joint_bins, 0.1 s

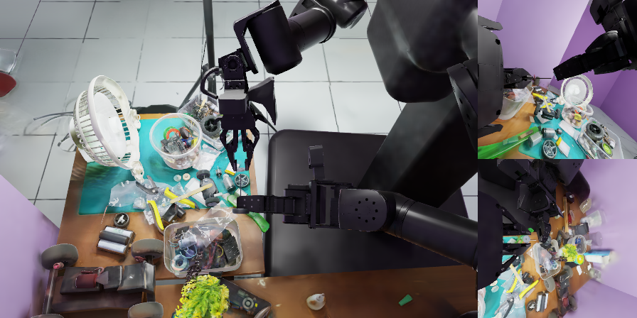R joints 1 -17 41 -122 30 54 68, 286 50 193, 0 67 -75, 99 -9 -8, 17. L joints 35 26 -37 -103 -50 17 41, 285 121 146, 99 -14 -5, -10 -42 -90, 1. Camera 318 470 889, -3 -53 -85, -100 6 0

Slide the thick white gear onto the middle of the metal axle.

127 128 129 129 127 128 127 0 128 128 128 128 128 128 128 0
